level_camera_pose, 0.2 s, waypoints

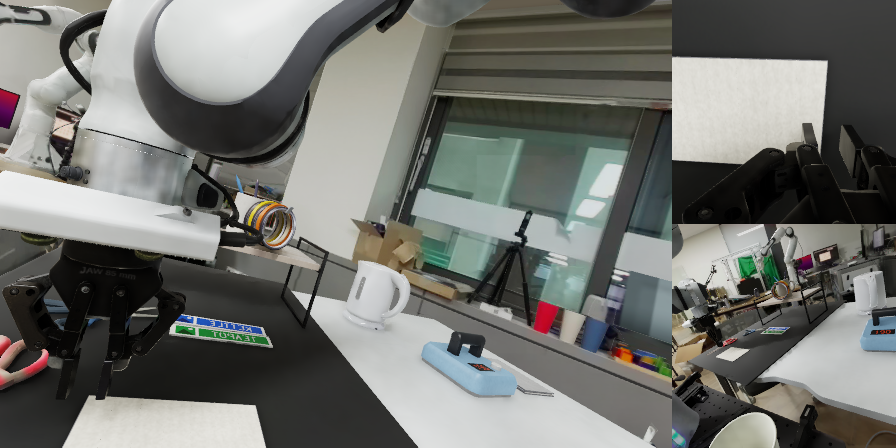R -171 204 298, 7 100 3, -92 8 -39, 25. Camera 264, 0 0 100, 95 -30 0
R457551324507600503408508461025

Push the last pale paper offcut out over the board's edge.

R457554325507600503408507461025
